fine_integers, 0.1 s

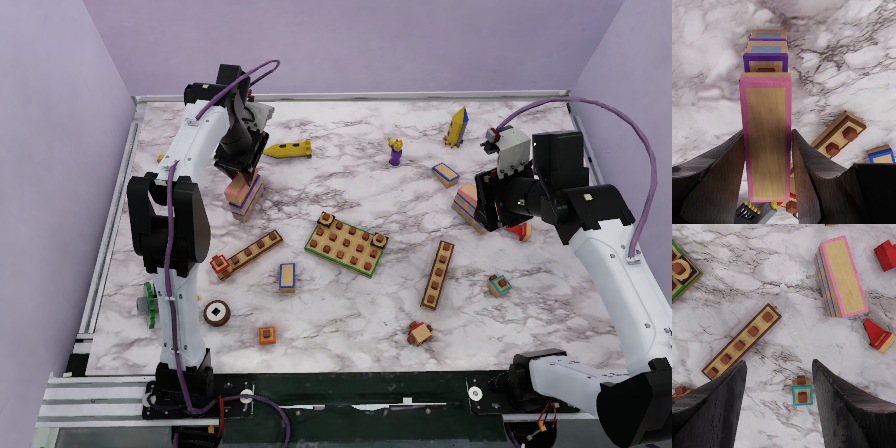R 286 -234 207, 61 30 -74, 42 -91 -2, 48. L 435 240 104, 21 -9 -97, -36 -93 1, 31. Camera -166 52 944, 50 -1 -87, -1 -100 0
28648,-23389,20692,-27106,-5816,-10468,4796,43500,24017,10379,30174,-5671,3547,3107

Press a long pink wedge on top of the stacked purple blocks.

28636,-23371,20681,-27098,-5813,-10457,4912,43891,24024,10476,30141,-5684,4076,0
